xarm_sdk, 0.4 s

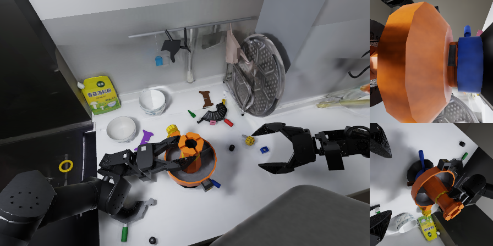R 366 -198 191, 36 78 -51, 77 6 63, 92. L 408 -12 212, -13 -97 20, 99 -14 0, 46. Camera 143 81 766, 54 -15 -83, -26 -97 0
right.set_servo_cartesian([365.5, -198.1, 191.0, 129.1, -35.6, 129.9])
right.set_gripper_position(850)
left.set_servo_cartesian([408.1, -12.5, 211.6, -0.4, 78.3, -98.2])
left.set_gripper_position(423)

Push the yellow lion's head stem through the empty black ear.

right.set_servo_cartesian([365.3, -198.1, 190.8, 129.1, -35.5, 129.9])
left.set_servo_cartesian([408.4, -12.1, 195.8, -1.5, 78.4, -99.3])
left.set_gripper_position(0)
